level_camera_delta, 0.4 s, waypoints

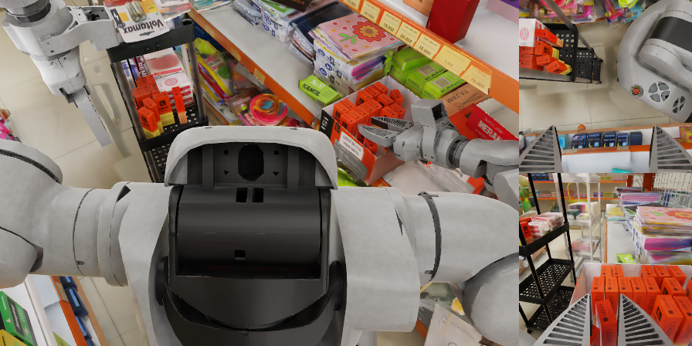R 255 722 725, -52 42 74, 82 0 58, 36. L -317 533 569, 0 99 16, 47 14 -87, 119. Camera 840, -1 78 63, 100 2 0

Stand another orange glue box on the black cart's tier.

R499511504500501500499 L500500500500500500500
